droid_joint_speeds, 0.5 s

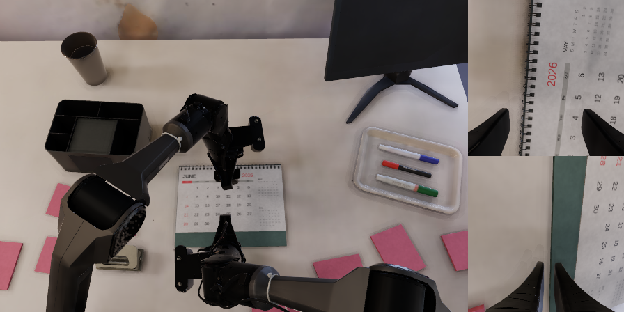R joints 76 110 -65 -31 46 3, 184 28 41, 40 -1 -92, 92 2 40, 8. L joints -32 128 -101 -12 63 58, 376 21 44, -3 -17 -98, -100 -9 4, 65. Camera 4 -4 849, 44 2 -90, 0 -100 -2

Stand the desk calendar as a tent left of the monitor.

[-0.01, 0.10, 0.02, -0.07, -0.11, 0.09, 0.93, 0.01, 0.09, -0.02, -0.02, -0.02, 0.03, 0.34]
